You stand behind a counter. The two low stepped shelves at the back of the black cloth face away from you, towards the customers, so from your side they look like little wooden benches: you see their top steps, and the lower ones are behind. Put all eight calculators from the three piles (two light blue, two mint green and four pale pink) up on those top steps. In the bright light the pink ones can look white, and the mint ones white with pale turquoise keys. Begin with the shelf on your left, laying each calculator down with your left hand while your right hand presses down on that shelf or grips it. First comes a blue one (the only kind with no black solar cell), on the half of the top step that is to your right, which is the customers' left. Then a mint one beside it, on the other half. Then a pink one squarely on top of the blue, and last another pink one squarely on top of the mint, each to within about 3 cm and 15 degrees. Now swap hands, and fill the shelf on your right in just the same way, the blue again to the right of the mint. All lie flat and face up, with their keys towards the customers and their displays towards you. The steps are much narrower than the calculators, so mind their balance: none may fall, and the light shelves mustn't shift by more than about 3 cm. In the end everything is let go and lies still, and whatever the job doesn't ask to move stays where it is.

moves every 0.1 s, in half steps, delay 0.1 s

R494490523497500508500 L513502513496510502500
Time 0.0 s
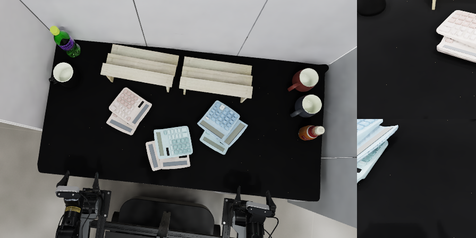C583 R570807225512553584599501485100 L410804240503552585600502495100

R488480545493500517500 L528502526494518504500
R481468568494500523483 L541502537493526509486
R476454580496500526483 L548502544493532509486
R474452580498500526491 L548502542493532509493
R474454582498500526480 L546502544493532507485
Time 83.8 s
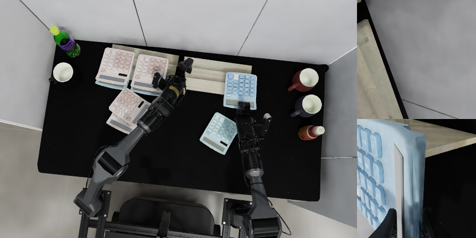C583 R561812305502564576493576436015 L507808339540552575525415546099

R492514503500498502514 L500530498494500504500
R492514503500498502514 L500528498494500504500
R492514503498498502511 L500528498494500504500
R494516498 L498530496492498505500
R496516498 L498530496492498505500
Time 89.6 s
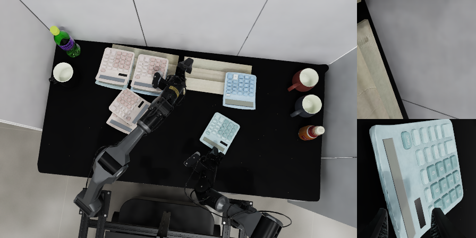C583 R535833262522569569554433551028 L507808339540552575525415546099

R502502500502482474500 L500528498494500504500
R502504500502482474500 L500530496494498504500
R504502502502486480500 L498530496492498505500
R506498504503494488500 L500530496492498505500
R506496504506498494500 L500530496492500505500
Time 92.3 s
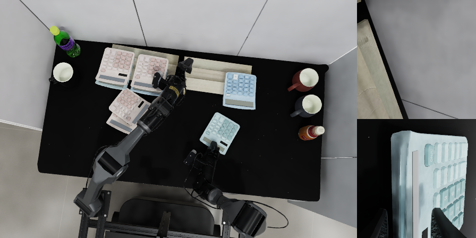C583 R535843269522564574535424555028 L507808339540552575525415546099

R498510496496498502472 L498532496492498505500
R498508498496498502472 L498530496493498507500
R496508498498498502486 L500530496494500504500
R496506498498500502486 L500530496494500504500
R496506498498500502486 L500528496492500505500
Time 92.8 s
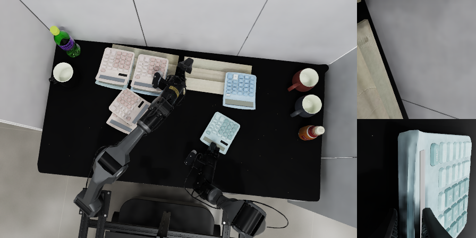C583 R536844268522564574535424555015 L507808339540552575525415546099

R496506498 L500530496492498505500
R496504498 L498530496492498505500
R496504498 L500530498494500504500
R496504498 L500528496494500504500
R496504498 L500528498494498504500
R496504498 L498530496492498505500
R498504498 L500530496492498505500
R498504500 L500530496494500504500
R498494500 L500530498494500504500
R496484500 L500530496492500505500
R472474506496484498490 L498530496492498505500
R447464514494470494490 L498530496492498505500
R440458523496456496490 L500528498494498504500
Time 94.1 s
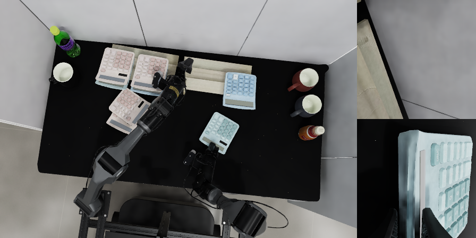C583 R532843268518567572532427560015 L507808339540552575525415546099

R444454529498452498490 L500530498494498504500
R458448531502452504490 L500530496492500505500
R465440537507452507490 L500530496494500504500
R472422532513452511490 L500530496494500504500
R476404528519452513490 L500530498494500504500
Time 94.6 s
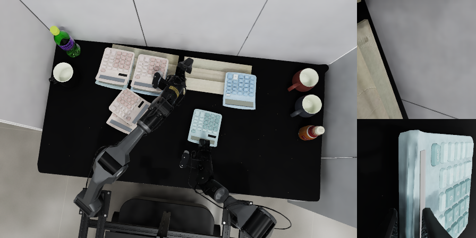C583 R522837272491571570515431571015 L507808339540552575525415546099

R485374515527458514490 L498532496492498505500
R492352505535466515490 L498530496492498505500
R508338499541476515490 L498530496492498505500
R520336498541486517490 L500530496492500505500
R537344517541496509490 L500530496494500504500
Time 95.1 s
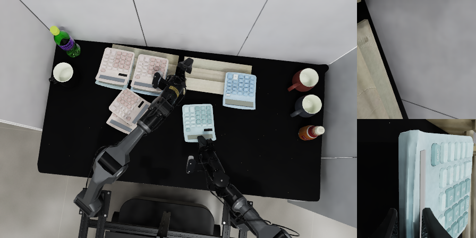C583 R521813273467554577508420559015 L507808339540552575525415546099

R547350534539504505490 L500528498494500504500
R549382556528512498490 L500530498494500504500
R545410567517518493490 L498530496492498505500
R542432571509520489490 L498530496492498505500
R532458552505516492490 L498530496492498505500
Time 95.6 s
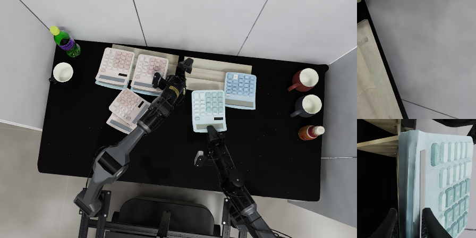C583 R528793284472542587512412546015 L507808339540552575525415546099

R527480556497516490490 L500530496494500504500
R519494567491516489490 L500528496494500504500
R518500581487518487490 L500530498492500505500
R517496557491514491490 L498530496492498505500
R504508546489512491490 L498530496494498504500
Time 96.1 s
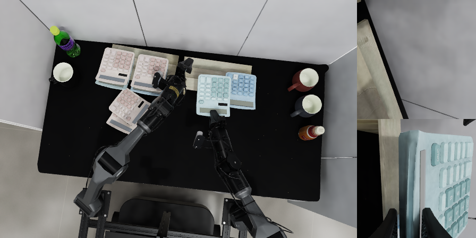C583 R530795298484550585512415552015 L507808339540552575525415546099

R493518541487510491490 L500528496494500504500
R487522541485508491490 L500530496492500505500
R487518535487506493490 L500532496492498505500
R490504523494504494490 L498530496493500507500
R489498515496502494490 L500528498494500504500
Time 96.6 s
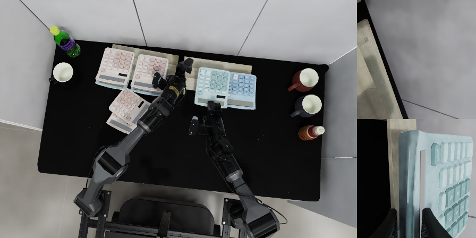C583 R529803306491560579512421561015 L507808339540552575525415546099

R489496509498502494490 L500528498494500504500
R489494509498502496490 L500528496494498504500
R491494507 L498530496492498505500
R493490507500502498490 L500530496492498505500
R492490505500502498490 L500530496494500504500
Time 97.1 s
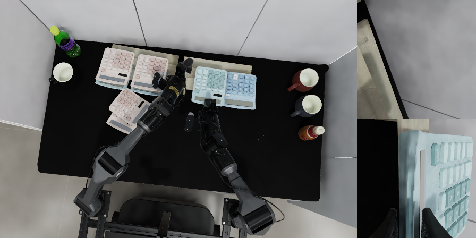C583 R526807308493564577511424564015 L507808339540552575525415546099

R492488505500502496490 L500530496492500505500
R494488504 L500530496492498505500
R498482502 L498530496492498505500
R500478502 L500528498494498504500
R502476500 L500528496494500504500
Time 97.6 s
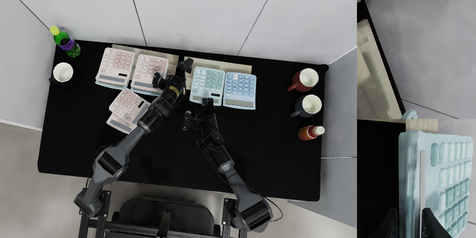C583 R525809308494566575511425566015 L507808339540552575525415546099

R502476500 L500530496492500505500
R502476500 L500530496492500505500
R502476500 L498530496492498505500
R502478500 L500528498494498504500
R502482500 L500528498494498504500
R502484500 L500530496492498505500
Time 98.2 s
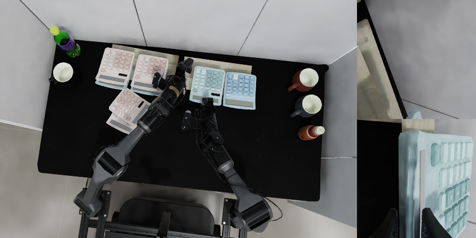C583 R524807309495565576511425565015 L507808339540552575525415546099

R502490500 L500528496492500505500
R502494500 L500528496494500504500
L500528496494500504500
L500530498494498504500
L498530496492498505500
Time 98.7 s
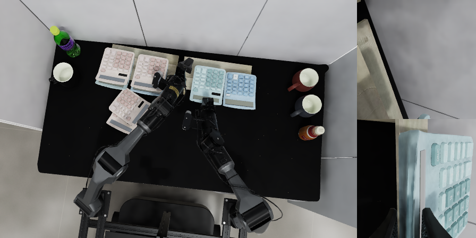C583 R525806309495564577510424564015 L507808339540552575525415546099

L498530496492498505500
R484508503498500500490 L500530496492500505500
R472512506 L500530496494500504500
R468514507 L500530496494500504500
R480526506 L500530498492498505500
R492532505496500500490 L498530496492498505500
R498534504 L498530496492498505500
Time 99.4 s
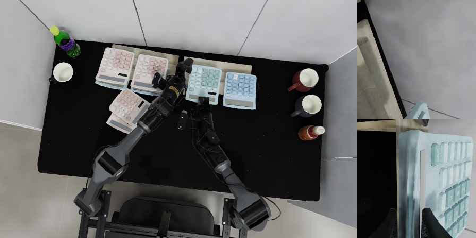C583 R521806309495564577510424564015 L507808339540552575525415546099

R496534502 L500528496494500504500
R496536502 L500530496492498505500
R496536502 L500530496492498505500
R498536500 L500530496492498505500
R498532500 L500528496494500504500
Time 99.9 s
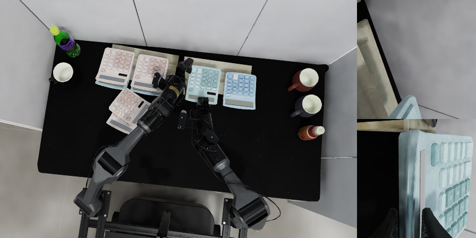C583 R521809310495564577509424564015 L507808339540552575525415546099

R498528500 L500530496492500505500
R496524500 L500530496492498505500
R498522500 L498530496494498504500
R498522500494498502514 L500528498494498504500
R498522498494498502514 L500530496492500505500
